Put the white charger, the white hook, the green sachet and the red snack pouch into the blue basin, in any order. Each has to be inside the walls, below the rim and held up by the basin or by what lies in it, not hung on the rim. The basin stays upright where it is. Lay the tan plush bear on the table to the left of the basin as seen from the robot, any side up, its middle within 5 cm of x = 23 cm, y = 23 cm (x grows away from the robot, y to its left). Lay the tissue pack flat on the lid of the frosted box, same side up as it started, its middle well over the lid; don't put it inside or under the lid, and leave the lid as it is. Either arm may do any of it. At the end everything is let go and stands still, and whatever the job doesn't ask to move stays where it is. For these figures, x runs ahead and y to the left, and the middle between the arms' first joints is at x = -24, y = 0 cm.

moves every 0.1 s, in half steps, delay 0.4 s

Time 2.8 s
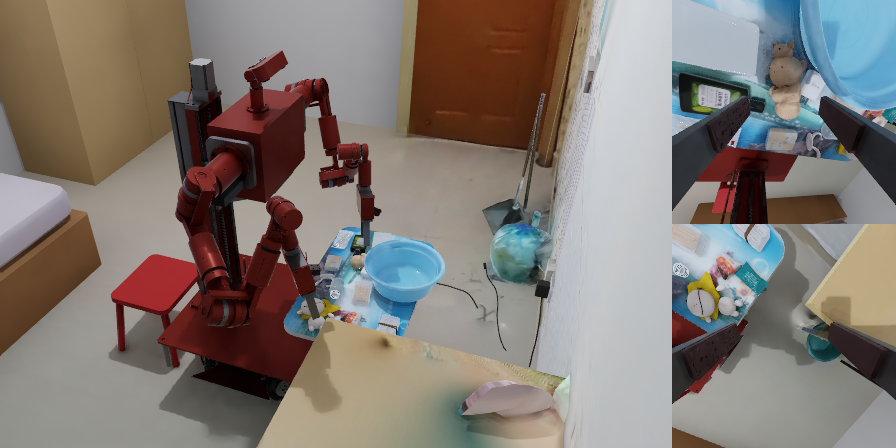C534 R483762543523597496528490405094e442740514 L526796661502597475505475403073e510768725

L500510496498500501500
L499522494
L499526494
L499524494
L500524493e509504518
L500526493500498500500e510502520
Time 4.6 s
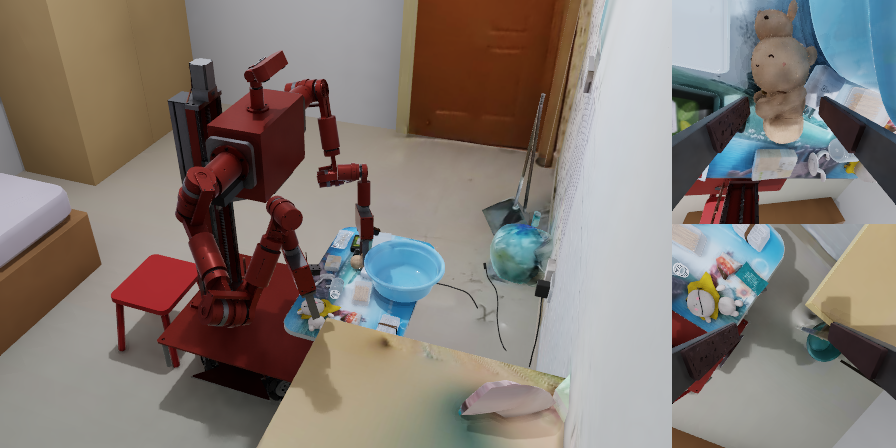C534 R483762543523597496528490405094e442740514 L525813655502596473507473404073e508772731

L498500501500500500466
L500500500500500500480
L500500500500500500481
L500500500500500500481
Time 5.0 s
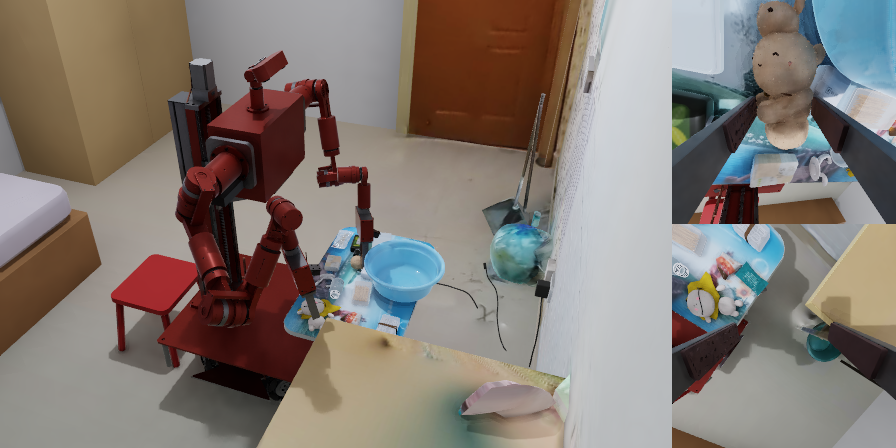C534 R483762543523597496528490405094e442740514 L525814655502596473507473404044e508772732

hold
L496492505
L492486510
L491470517
L491456524
L501438530
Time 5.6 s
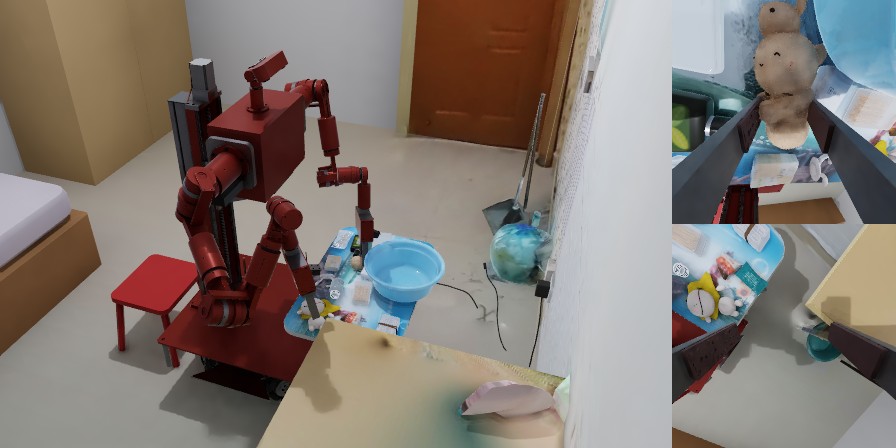C534 R483762543523597496528490405094e442740514 L525813655501596473507473404042e507772732

L510424532
L524422528
L534426526
L533440520
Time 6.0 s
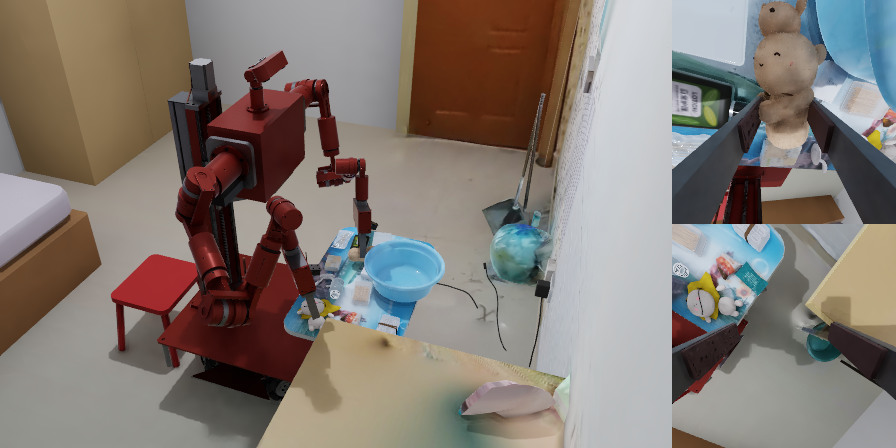C534 R483762543523597496528490405094e442740514 L523805661500597474506474404042e509771731

L530456519500502500490
L515478510e514488492
L503494501
hold
